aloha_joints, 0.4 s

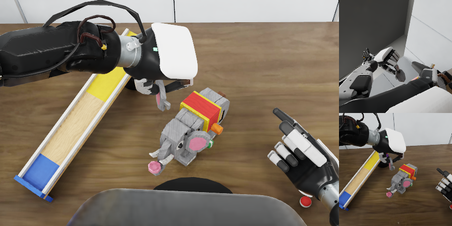R joints -4 -39 30 -31 92 4 -36, 402 -165 164, 55 59 59, 75 -3 -66, 68, tips -5 95 187, -5 182 181, -14 122 115, -33 124 111, -52 127 109. L joints -80 44 -87 -4 12 -9 -19, 456 51 195, 9 18 -98, 23 -96 -16, 9, tips 9 129 175, 7 157 173, 17 123 114, 36 124 110, 55 127 108. Camera -5 -6 864, 52 5 -85, 0 -100 -6
[-1.403, 0.769, -1.518, -0.072, 0.206, -0.151, -0.334, 0.08, 0.009, 0.129, 0.175, 0.007, 0.157, 0.173, 0.017, 0.123, 0.114, 0.036, 0.124, 0.110, 0.055, 0.127, 0.108, -0.064, -0.679, 0.525, -0.541, 1.613, 0.073, -0.622, 0.65, -0.005, 0.095, 0.187, -0.005, 0.182, 0.181, -0.014, 0.122, 0.115, -0.033, 0.124, 0.111, -0.052, 0.127, 0.109]

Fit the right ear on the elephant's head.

[-1.335, 0.748, -1.540, -0.022, 0.180, -0.134, -0.333, 0.00, 0.009, 0.129, 0.175, 0.007, 0.157, 0.173, 0.017, 0.123, 0.114, 0.036, 0.124, 0.110, 0.055, 0.127, 0.108, -0.064, -0.679, 0.525, -0.541, 1.613, 0.073, -0.622, 0.72, -0.005, 0.096, 0.187, -0.005, 0.181, 0.181, -0.014, 0.122, 0.115, -0.033, 0.124, 0.111, -0.052, 0.127, 0.109]
